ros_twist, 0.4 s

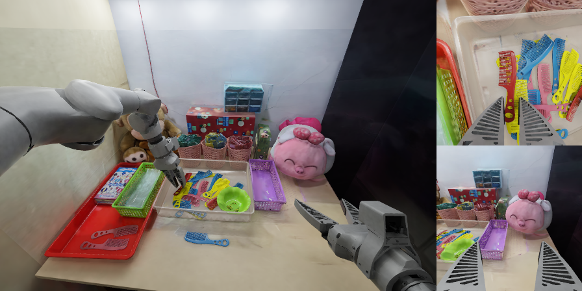R 216 -256 205, 94 1 -35, 1 -100 0, 119. L 454 205 35, 0 -26 -97, -28 -93 25, 29. Base. Camera -116 24 608, 84 1 -54, 1 -100 0

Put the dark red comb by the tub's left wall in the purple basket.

right_twist: {linear: {x: 0.000, y: 0.000, z: 0.000}, angular: {x: 0.00, y: 0.00, z: 0.00}}
right_gripper: {position: 0.119}
left_twist: {linear: {x: -0.004, y: -0.004, z: -0.017}, angular: {x: 0.00, y: 0.01, z: 0.00}}
left_gripper: {position: 0.029}
cmd_vel: {linear: {x: 0.000, y: 0.000}, angular: {z: 0.000}}
